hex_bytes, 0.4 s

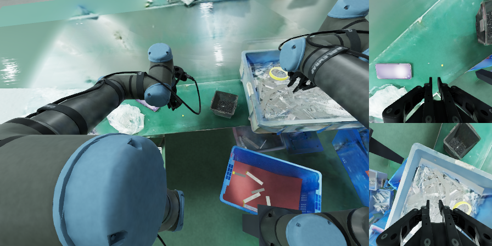R 404 590 448, 0 100 -1, -41 1 91, 28. L -108 684 434, 0 100 -1, 83 -1 -56, 18. Camera 775, -6 89 45, 100 7 0

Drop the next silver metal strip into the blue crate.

789A5BA5E7FD80075FAEE4AC49E9D17FE800AA7CD1
